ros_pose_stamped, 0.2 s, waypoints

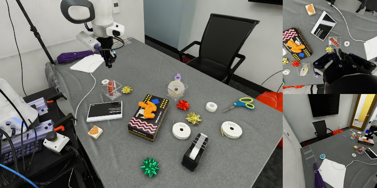R 478 -93 238, -3 12 -99, -9 99 12, 18. Camera 258 -721 611, 40 61 -68, 81 -59 -5
pose: {position: {x: 0.4779, y: -0.0927, z: 0.2380}, orientation: {x: 0.047, y: -0.997, z: -0.060, w: 0.014}}
gripper: {position: 0.0180}

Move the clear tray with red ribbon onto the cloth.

pose: {position: {x: 0.5024, y: -0.1117, z: 0.1953}, orientation: {x: 0.047, y: -0.997, z: -0.063, w: 0.007}}
gripper: {position: 0.0179}
